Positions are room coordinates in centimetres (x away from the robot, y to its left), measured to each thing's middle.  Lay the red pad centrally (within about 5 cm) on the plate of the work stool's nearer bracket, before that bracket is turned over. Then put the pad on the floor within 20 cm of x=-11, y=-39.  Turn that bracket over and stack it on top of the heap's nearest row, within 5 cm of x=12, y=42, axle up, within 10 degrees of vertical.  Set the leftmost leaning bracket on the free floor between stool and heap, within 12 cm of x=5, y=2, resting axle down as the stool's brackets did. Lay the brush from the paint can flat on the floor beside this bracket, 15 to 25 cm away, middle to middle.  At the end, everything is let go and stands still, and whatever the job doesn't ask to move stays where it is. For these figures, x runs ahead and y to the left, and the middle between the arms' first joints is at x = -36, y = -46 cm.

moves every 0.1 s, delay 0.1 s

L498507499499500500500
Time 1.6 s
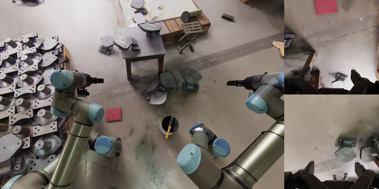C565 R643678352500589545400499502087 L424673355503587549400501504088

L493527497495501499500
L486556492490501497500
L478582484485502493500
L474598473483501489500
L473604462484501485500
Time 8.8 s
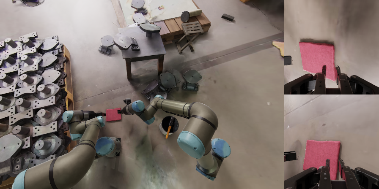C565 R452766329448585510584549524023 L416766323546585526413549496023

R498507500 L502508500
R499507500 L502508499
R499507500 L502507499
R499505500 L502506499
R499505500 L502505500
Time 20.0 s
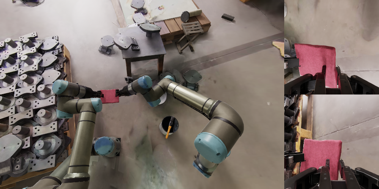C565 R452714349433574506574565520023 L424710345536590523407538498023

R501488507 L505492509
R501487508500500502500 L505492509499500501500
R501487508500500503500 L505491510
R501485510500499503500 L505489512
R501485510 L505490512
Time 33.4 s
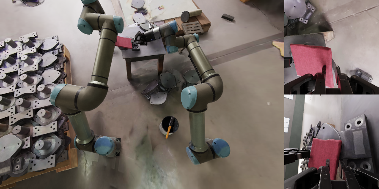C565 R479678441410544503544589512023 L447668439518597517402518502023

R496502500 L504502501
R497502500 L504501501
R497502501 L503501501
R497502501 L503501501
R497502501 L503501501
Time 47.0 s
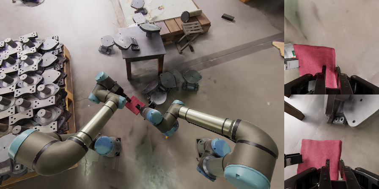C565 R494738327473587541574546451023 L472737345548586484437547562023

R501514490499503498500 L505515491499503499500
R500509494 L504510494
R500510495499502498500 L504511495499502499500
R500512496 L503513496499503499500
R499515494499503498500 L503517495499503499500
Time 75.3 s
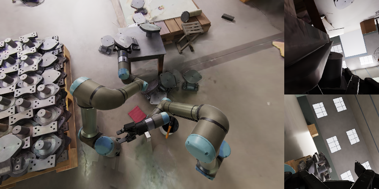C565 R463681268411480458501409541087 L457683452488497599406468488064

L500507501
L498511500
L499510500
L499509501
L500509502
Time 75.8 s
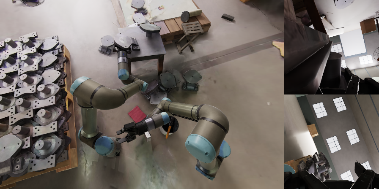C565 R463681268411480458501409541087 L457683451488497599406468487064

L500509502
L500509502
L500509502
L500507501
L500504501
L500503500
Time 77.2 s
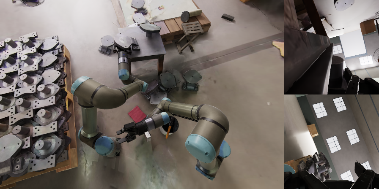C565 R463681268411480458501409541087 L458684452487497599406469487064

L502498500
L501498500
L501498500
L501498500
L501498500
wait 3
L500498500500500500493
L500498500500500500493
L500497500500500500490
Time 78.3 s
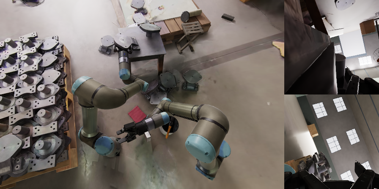C565 R463681268411480458501409541087 L458684452487497599406469487057

L500497500
L500497500
L500498500
L500498500
L500498500
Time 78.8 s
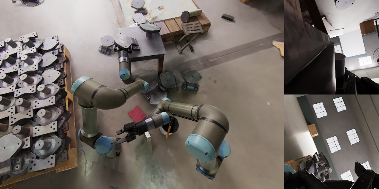C565 R463681268411480458501409541087 L458684452487498599406469487054

L500498500
L500498500
L500498500
L500498500
L500498500
L500498500
L500498500
L500498500
L500498500
L500498500
L500498500
L500498500501500500460
L500498500501500500460
L500498500501500500460
L500498500500500499460
L500498500500500499460
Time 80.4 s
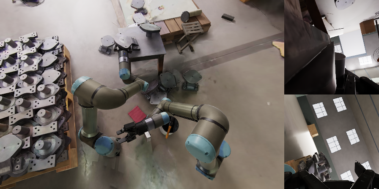C565 R463681268411480458501409541087 L458684452487497599406469487051

L500499500500500499460
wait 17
L500498499
L500497499
L500497499
L500497499
L500496499
L500496499
L499495499
L499495499
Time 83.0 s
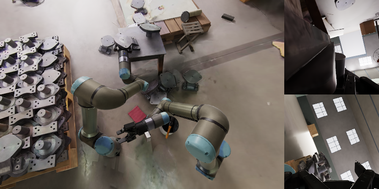C565 R463681268411480458501409541087 L458684452487498599406469487051

L499494499
L499493499
L499493498
L499492498
L499491498
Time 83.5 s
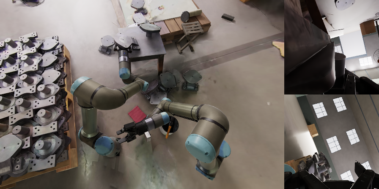C565 R463681268411480458501409541087 L458683452487499599406469487051

L499490499
L499489499
L499487499
L499485498
L499484498
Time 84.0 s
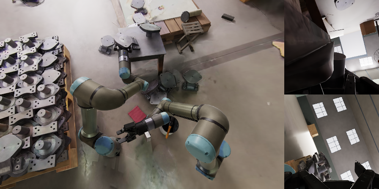C565 R463681268411480458501409541087 L458682452487499599406468487051

L499485498
L499485499
L498487499
L498488499
L498491498
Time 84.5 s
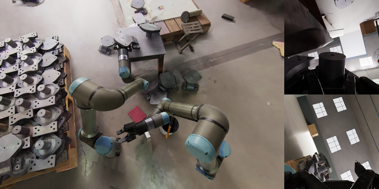C565 R463681268411480458501409541087 L459680452487499599406468488051

L498491498
L498491498
L498491498
L498491498
L498491498
L498491498
L498492498
L498492498
L498492498
L498492498
L496491497
L493490496
L488489494
L484489493
L483489493
L483489493
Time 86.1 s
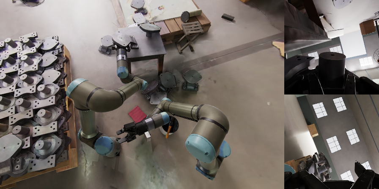C565 R463681268411480458501409541087 L455678450487499599406468488051

L482488492
L482488492
L482488492
L485489493
L484489492
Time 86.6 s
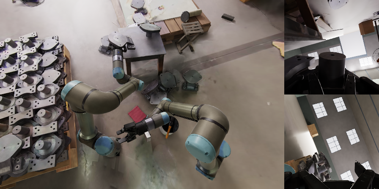C565 R463681268411480458501409541087 L448677448487499599406468488051

L484489492503499499490
L482489492503498499490
L483489492502498499490
L483489492
L482490492
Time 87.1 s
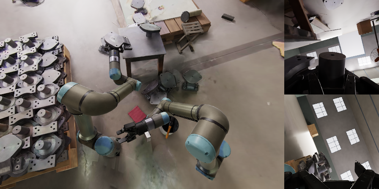C565 R463681268411480458501409541087 L442675445485499599406468486051

L482491492502499499490
L482491492502498499490
L483490491502498499490
L483490492502498499490
L482490491502498499490
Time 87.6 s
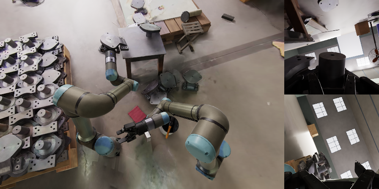C565 R463681268411480458501409541087 L435674442484499599407468484051

L482491492502498499490
L482491491502498499490
L482491492503498499490
L483491492503498499490
L482491492502498499490
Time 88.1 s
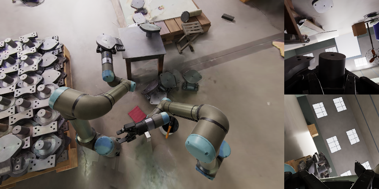C565 R463681268411480458501409541087 L428674440481499598407468481051

L483491491
L482491491
L483492491502498499490
L483492492502498499490
L483492492502497500490
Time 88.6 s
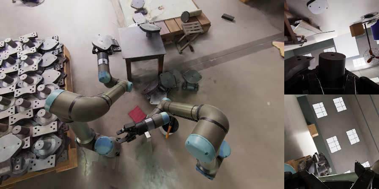C565 R463681268411480458501409541087 L421673437479499598408468479051

L482491491502498501490
L482491491501498502490
L482491491
L483491492501498501490
L488493494
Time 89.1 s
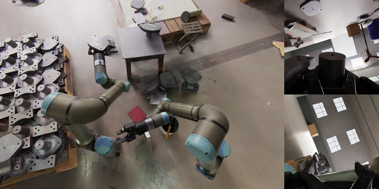C565 R463681268411480458501409541087 L414673434476500597409465478051

L488492493501498502490
L486493493500499502490
L482492491500498503490
L482492491500498503490
L483492491500498503490
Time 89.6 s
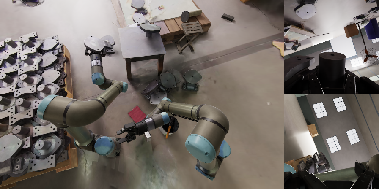C565 R463681268411480458501409541087 L408672431474501597411461476051

L487493493
L487492493500499502490
L486492493500499504490
L482492491499498505490
L483492492499498504490
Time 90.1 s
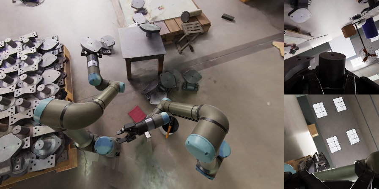C565 R463681268411480458501409541087 L402671429472502596414455476051

L484492491499498504490
L486492493500498503490
L486493492500499503490
L486493493500499503490
L483492491500498504490
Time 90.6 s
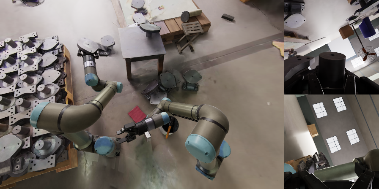C565 R463681268411480458501409541087 L396671426470504595417449476051

L484491492499498504490
L483492491499498504490
L486492492500499503490
L487492492500499503490
L486492493500499504490
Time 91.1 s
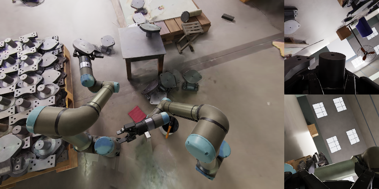C565 R463681268411480458501409541087 L390671423468506595421443477051

L483491491499498504490
L483492491499498504490
L484492491499498504490
L486492493500498504490
L487493493500498503490
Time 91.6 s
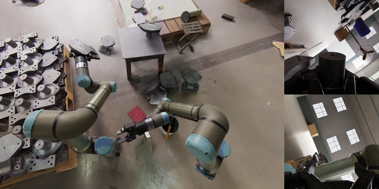C565 R463681268411480458501409541087 L383670420465508593426436478051

L486492492500499503490
L483491491499498504490
L483491491499498505490
L484492492499498505490
L487491493500499503490
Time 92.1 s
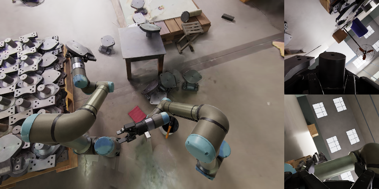C565 R463681268411480458501409541087 L377669418462509592431431479051

L488491493500499503490
L487490492500498503490
L483490491499498504490
L483491491499498504490
L483490492499498505490
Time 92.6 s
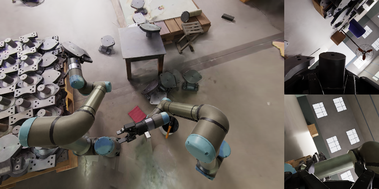C565 R463681268411480458501409541087 L371669415460512591435426481051

L487490493500498504490
L487489493500498503490
L487489493500499503490
L484489492499498504490
L484489492499498505490
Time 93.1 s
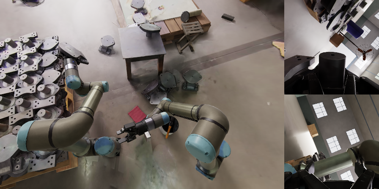C565 R463681268411480458501409541087 L365669412457513590440422483051

L484489491499498505490
L487490493501499503490
L488490493500499503490
L487489493500499503490
L483489492499498505490
